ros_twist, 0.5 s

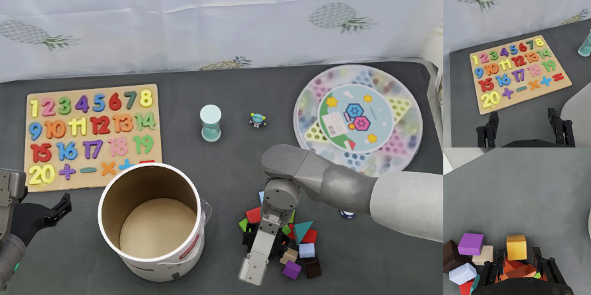R 356 -63 42, -24 13 -96, 42 91 2, 40. L 463 329 195, 77 -21 -61, -26 -96 0, 72. Camera 135 41 1149, 38 -4 -92, -10 -100 0

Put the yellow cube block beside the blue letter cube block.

right_twist: {linear: {x: -0.008, y: 0.003, z: -0.027}, angular: {x: 0.00, y: 0.00, z: 0.00}}
right_gripper: {position: 0.040}
left_twist: {linear: {x: 0.000, y: 0.000, z: 0.000}, angular: {x: 0.00, y: 0.00, z: 0.00}}
left_gripper: {position: 0.072}
